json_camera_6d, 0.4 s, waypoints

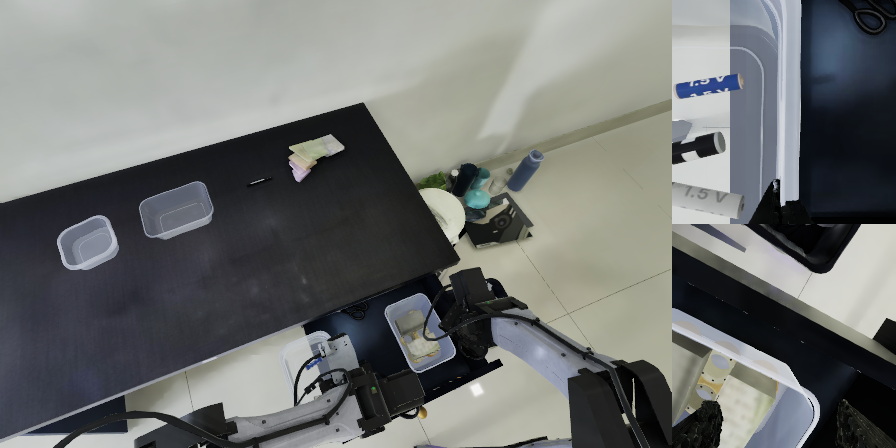R 286 248 837, 9 36 93, 77 57 -30, 53. L 14 314 747, -14 12 98, 92 -34 18, 2. Camera 832, 1 -49 -87
{"right": {"position": [0.286, 0.248, 0.837], "rotation": [0.635, -0.738, 0.227, 0.767, 0.568, -0.299], "gripper": 0.053}, "left": {"position": [0.014, 0.314, 0.747], "rotation": [-0.353, -0.933, 0.065, 0.924, -0.337, 0.178], "gripper": 0.002}}

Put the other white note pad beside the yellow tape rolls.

{"right": {"position": [0.332, 0.253, 0.791], "rotation": [0.348, -0.897, 0.271, 0.935, 0.313, -0.164], "gripper": 0.054}, "left": {"position": [0.066, 0.290, 0.762], "rotation": [-0.327, -0.943, 0.067, 0.927, -0.307, 0.218], "gripper": 0.000}}
